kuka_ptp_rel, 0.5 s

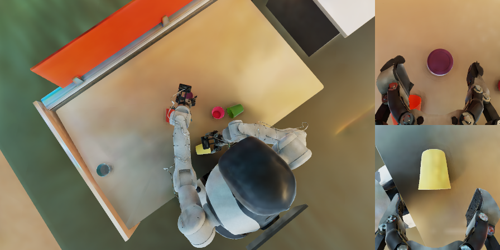R joints -92 -57 56 -131 -57 -14 74, 212 -33 113, 11 55 -83, 89 -43 -16, 102. L joints 53 -99 -59 -68 80 -17 -49, 525 -101 125, 47 -54 -69, -75 -66 1, 92. Camera 252 102 1454, 10 -7 -99, -60 -80 0

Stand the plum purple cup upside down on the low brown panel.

R: PTP_REL {A1 2.75, A2 1.86, A3 -3.82, A4 0.45, A5 0.77, A6 1.79, A7 -0.90}
R: GRIP(102.1)
L: PTP_REL {A1 -2.75, A2 -0.36, A3 1.81, A4 3.72, A5 -1.96, A6 0.26, A7 0.79}
L: GRIP(91.4)
